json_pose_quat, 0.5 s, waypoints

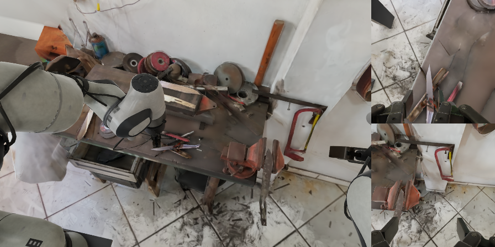R 345 -406 393, 47 0 -88, 1 -100 1, 88. L 433 144 130, 10 4 -99, 93 35 10, 42. Camera 0 -55 957, 53 11 -84, 20 -98 0
{"right": {"position": [0.345, -0.406, 0.393], "rotation": [0.002, 0.970, 0.007, 0.245], "gripper": 0.088}, "left": {"position": [0.433, 0.144, 0.130], "rotation": [0.029, 0.569, 0.821, 0.043], "gripper": 0.042}}

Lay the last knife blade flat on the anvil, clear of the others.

{"left": {"position": [0.436, 0.146, 0.107], "rotation": [0.032, 0.556, 0.830, 0.040]}}
